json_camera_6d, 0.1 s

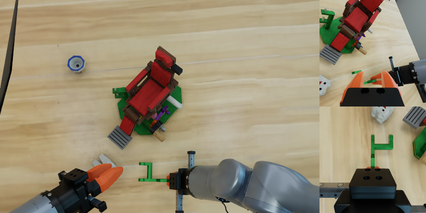R 24 179 681, -44 21 87, 2 -97 24, 7. L -91 121 544, 62 -34 70, 77 8 -64, 26. Camera 756, 0 -30 -95
{"right": {"position": [0.024, 0.179, 0.681], "rotation": [-0.896, -0.124, -0.426, 0.021, -0.971, 0.239], "gripper": 0.007}, "left": {"position": [-0.091, 0.121, 0.544], "rotation": [-0.163, -0.938, -0.307, 0.765, 0.076, -0.639], "gripper": 0.026}}

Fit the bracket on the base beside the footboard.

{"right": {"position": [0.020, 0.179, 0.671], "rotation": [-0.840, -0.217, -0.497, 0.124, -0.969, 0.213], "gripper": 0.000}, "left": {"position": [-0.091, 0.121, 0.544], "rotation": [-0.163, -0.938, -0.306, 0.765, 0.076, -0.640], "gripper": 0.025}}
